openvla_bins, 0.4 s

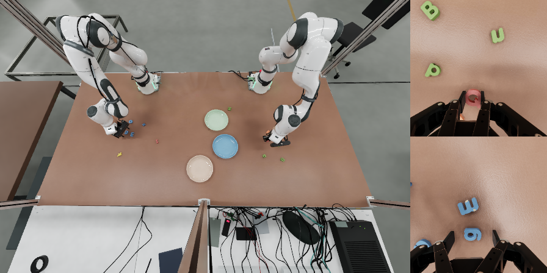R -667 -34 1124, 2 34 94, -41 86 -30, 74. L 494 27 1059, 2 33 94, -99 14 -3, 31. Camera 1051, -1 -33 -94

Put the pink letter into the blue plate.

128 128 128 128 128 128 212 86 129 113 128 126 124 0
